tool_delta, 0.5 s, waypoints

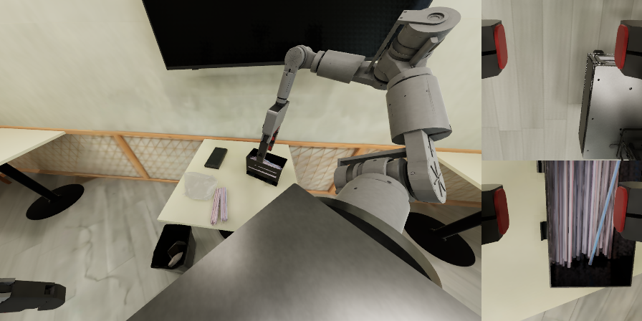R 140 493 611, -10 99 6, 52 1 86, 106. L -565 544 -18, 4 100 1, 79 -4 62, 106. Base. Head -38 42. Camera 717, 0 67 75, 100 0 0

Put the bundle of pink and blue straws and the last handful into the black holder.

R532423500496497529500 L500500500 B500500498 E501499
